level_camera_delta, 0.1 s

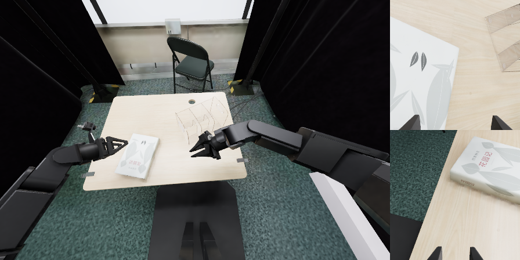R -1 439 137, -85 47 -22, -26 -2 97, 19. L -298 457 179, 51 68 53, 79 -61 3, 48. Base. Camera 621, 1 88 48, 100 -1 0

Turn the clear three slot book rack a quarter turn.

R553482519504482491510 L534500495497494508499 B500500500
